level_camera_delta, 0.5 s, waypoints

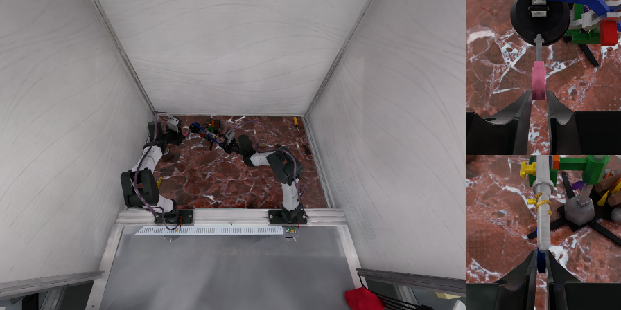R -59 854 583, -83 19 53, 53 -5 85, 8. L -280 787 594, 45 45 77, 86 0 -51, 13. Camera 964, 1 86 51, 100 -1 0

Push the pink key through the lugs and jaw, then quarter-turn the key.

R500500500500500500492 L502495504500500499487
